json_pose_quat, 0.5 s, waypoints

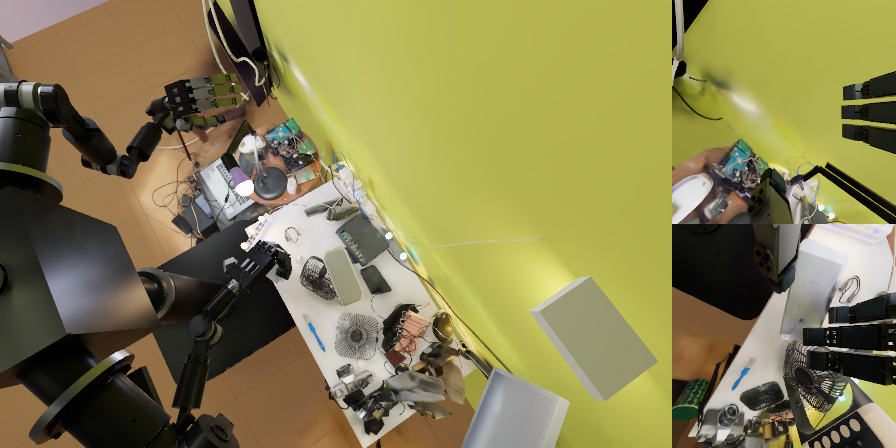R 255 -84 107, 1 -42 -91, -97 22 -11, 37, tips -105 -59 136, -128 -133 124, -77 -120 130, -55 -141 122. L 416 444 295, 78 2 -63, 63 -1 78, 114, tips -112 41 144, -161 174 130, -136 197 129, -109 216 121. Camera 393 -329 1278, 13 22 -97, 85 -52 0
{"right": {"position": [0.255, -0.084, 0.107], "rotation": [0.128, 0.599, -0.771, 0.174], "gripper": 0.037, "thumb": [-0.105, -0.059, 0.136], "index": [-0.128, -0.133, 0.124], "middle": [-0.077, -0.120, 0.130], "ring": [-0.055, -0.141, 0.122]}, "left": {"position": [0.416, 0.444, 0.295], "rotation": [0.296, 0.638, 0.639, 0.311], "gripper": 0.114, "thumb": [-0.112, 0.041, 0.144], "index": [-0.161, 0.174, 0.130], "middle": [-0.136, 0.197, 0.129], "ring": [-0.109, 0.216, 0.121]}}

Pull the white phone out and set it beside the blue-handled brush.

{"right": {"position": [0.234, -0.178, 0.052], "rotation": [0.152, 0.491, -0.843, 0.157], "gripper": 0.036, "thumb": [-0.106, -0.058, 0.136], "middle": [-0.078, -0.121, 0.130], "ring": [-0.056, -0.141, 0.122]}, "left": {"position": [0.417, 0.443, 0.297], "middle": [-0.135, 0.196, 0.130], "ring": [-0.109, 0.215, 0.122]}}
